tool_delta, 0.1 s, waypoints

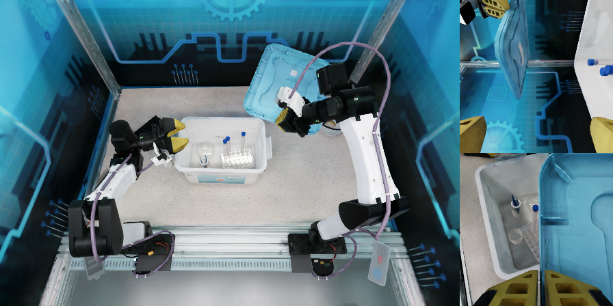R 144 598 447, -67 69 27, 33 -5 94, 2. L -153 675 458, 97 0 26, 0 100 0, 74. Camera 959, 0 87 50, 100 0 0

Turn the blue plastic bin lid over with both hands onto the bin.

R525474515499503495498 L499500500500500500501
